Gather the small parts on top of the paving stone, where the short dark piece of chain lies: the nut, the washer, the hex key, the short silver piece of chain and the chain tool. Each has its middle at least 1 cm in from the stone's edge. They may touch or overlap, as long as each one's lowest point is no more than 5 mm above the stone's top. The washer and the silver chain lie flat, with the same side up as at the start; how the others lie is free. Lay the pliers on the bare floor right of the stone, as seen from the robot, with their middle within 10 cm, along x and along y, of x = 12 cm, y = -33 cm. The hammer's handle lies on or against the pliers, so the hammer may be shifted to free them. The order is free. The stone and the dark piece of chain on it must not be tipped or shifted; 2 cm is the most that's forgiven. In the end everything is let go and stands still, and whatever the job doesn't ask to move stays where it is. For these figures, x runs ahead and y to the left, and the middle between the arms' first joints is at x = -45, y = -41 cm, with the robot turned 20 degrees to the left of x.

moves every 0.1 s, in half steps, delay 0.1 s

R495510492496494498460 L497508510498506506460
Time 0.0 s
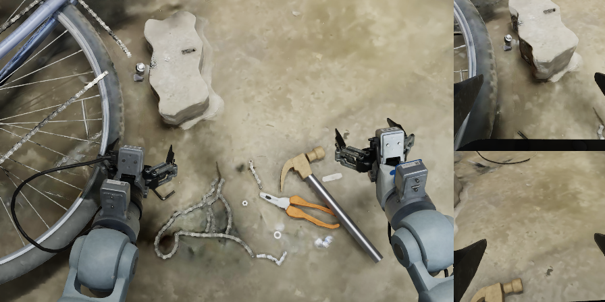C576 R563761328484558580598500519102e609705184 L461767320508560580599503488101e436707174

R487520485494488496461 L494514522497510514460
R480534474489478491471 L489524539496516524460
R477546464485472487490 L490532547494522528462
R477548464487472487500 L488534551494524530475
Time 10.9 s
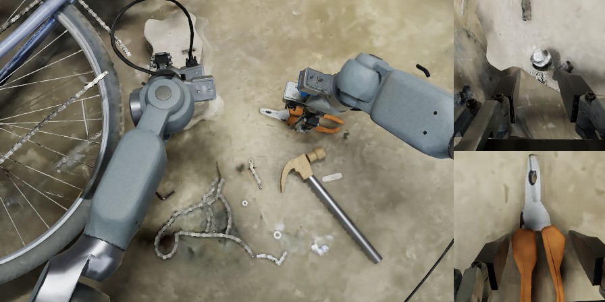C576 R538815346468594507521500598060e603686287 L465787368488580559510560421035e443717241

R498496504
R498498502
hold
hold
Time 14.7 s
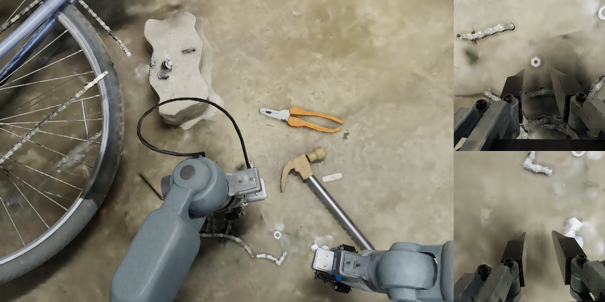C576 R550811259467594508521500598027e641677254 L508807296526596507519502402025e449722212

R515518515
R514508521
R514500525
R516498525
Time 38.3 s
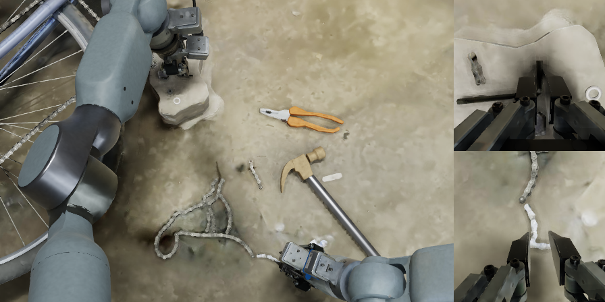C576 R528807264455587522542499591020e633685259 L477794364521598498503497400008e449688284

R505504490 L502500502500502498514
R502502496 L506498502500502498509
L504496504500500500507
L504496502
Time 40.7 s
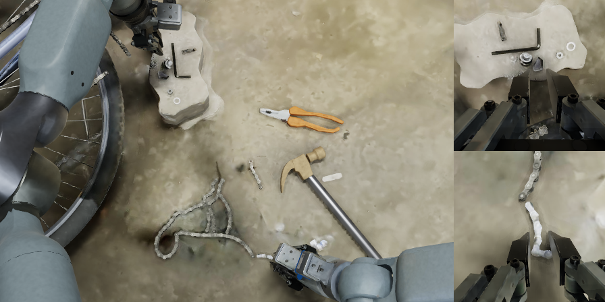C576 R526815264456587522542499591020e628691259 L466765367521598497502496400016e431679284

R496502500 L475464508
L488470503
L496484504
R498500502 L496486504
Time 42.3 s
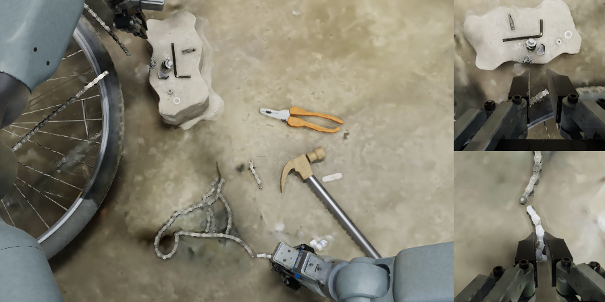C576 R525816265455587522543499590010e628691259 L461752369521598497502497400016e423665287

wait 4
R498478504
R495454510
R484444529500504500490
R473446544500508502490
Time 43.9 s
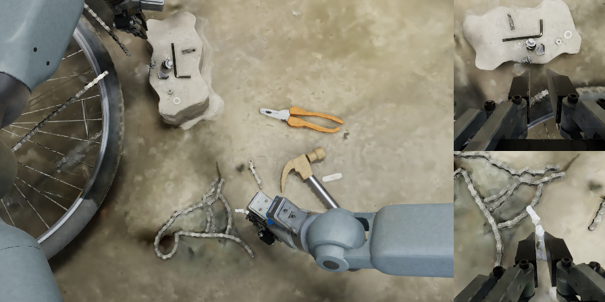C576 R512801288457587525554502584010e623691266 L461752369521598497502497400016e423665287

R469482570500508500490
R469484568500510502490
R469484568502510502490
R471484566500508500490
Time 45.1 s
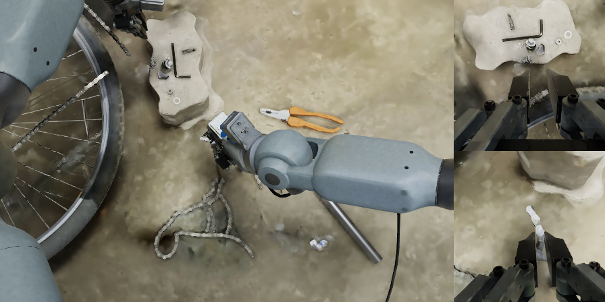C576 R492793325461587531569505573010e603691282 L461752369521598497502497400016e423665287

R475484570502508500490
R473486566500508500490
R471484564500508500490
R471482568500510500490e452480530
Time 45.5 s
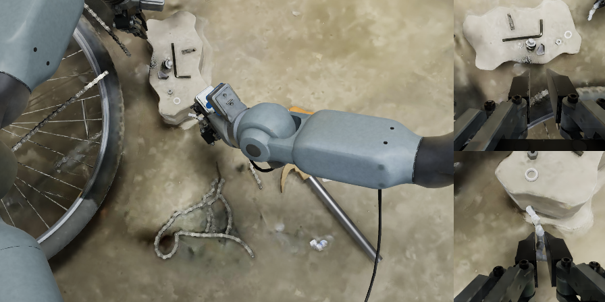C576 R485790338462587533572506569010e594688288 L461752369521598497502497400016e423665287

R471484564500510500490e451476532
R477486560502508500490
R487492543
R492506531500504500490
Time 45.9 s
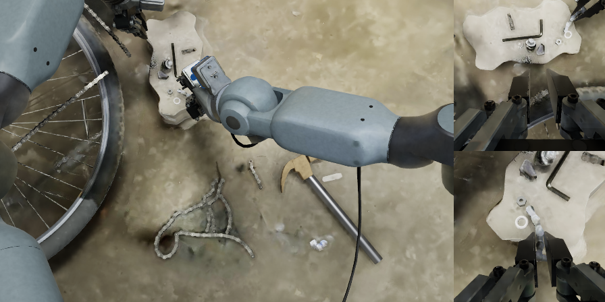C576 R479787349463586534576507564010e585686293 L461752369521598497502497400016e423665287

R490512527
R490514521500504500490e471488512
R495514518e475486512
R499510516
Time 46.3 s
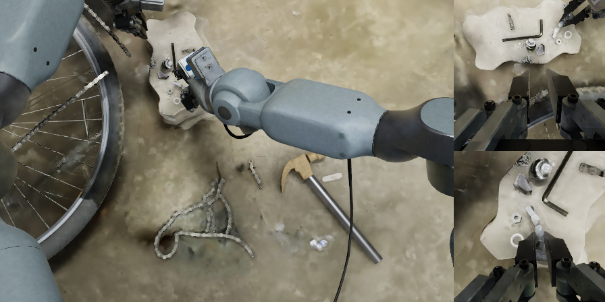C576 R477789353464586535578507562010e580685294 L461752369521598497502497400016e423665287

R501506510
R500506506
R498510502
R500514502
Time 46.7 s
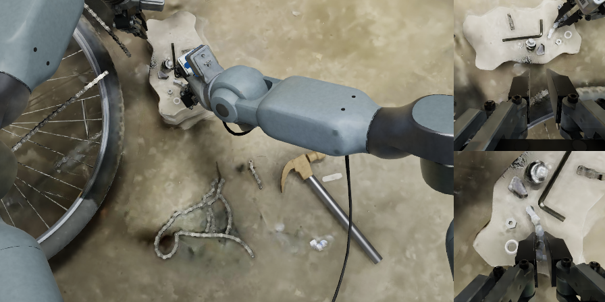C576 R477791355464587535578507562010e578684295 L461752369521598497502497400016e423665287

R502518500
R502510500500502500514
R500504498500502500509
R498500498500500500507e498492506
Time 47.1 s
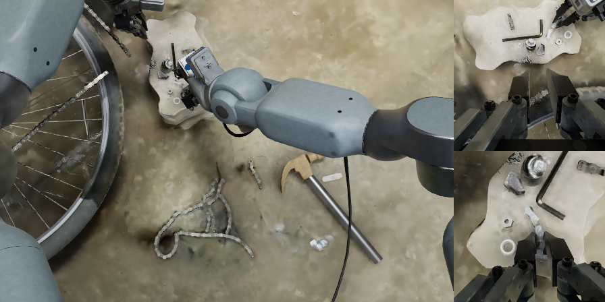C576 R477793355465587536578506562014e577685294 L461752369521598497502497400016e423665287

R496498498e498492506
hold
hold
hold
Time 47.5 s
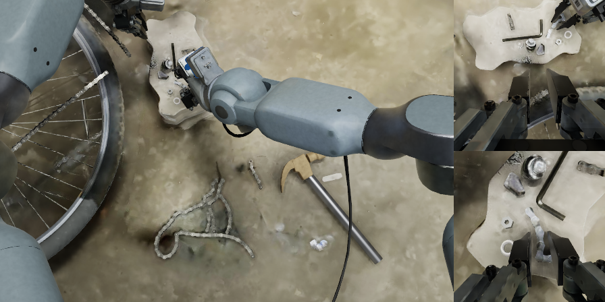C576 R477793355465587536578506562018e576684295 L461752369521598497502497400016e423665287

hold
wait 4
R506480494
R513462487
R517430485
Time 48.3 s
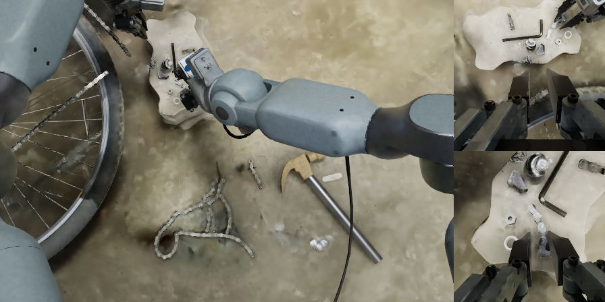C576 R478791354465587535578506562018e579683295 L461752369521598497502497400016e423665287

R515408483
R505414490
R498434494
R498468496
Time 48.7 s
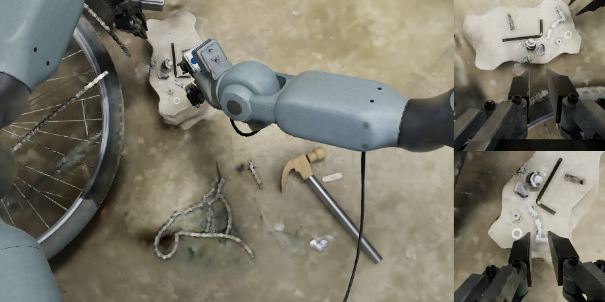C576 R481776351465587535578506562018e588678297 L461752369521598497502497400016e423665287

R500488502e501484508
Re499488508
R502500504
hold
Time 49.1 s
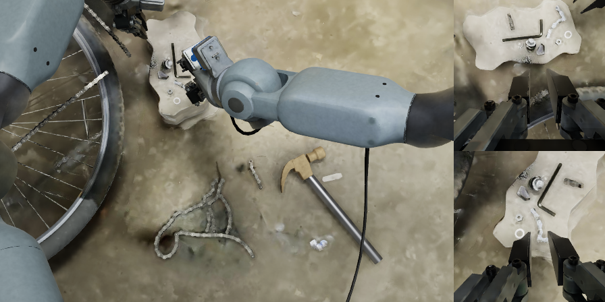C576 R481773351465587535578507562018e589675298 L461752369521598497502497400016e423665287

hold
hold
hold
hold
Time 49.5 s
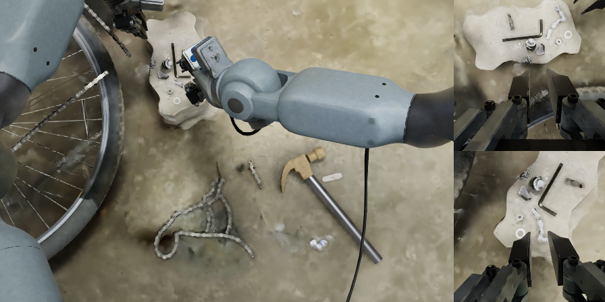C576 R481773351465587535578507562018e589675298 L461752369521598497502497400016e423665287

hold
hold
hold
hold
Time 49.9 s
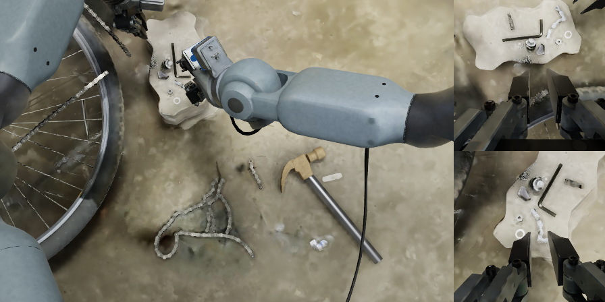C576 R481773351465587535578507562018e589675298 L461752369521598497502497400016e423665287

hold
hold
hold
hold
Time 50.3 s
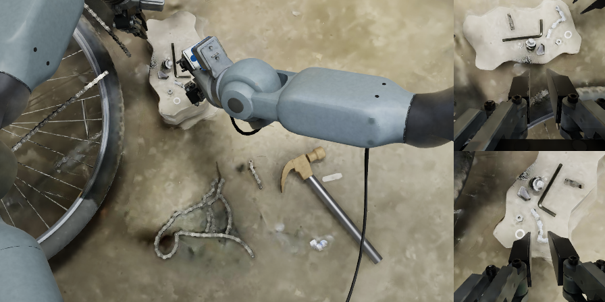C576 R481773351465587535578507562018e589675298 L461752369521598497502497400016e423665287

done
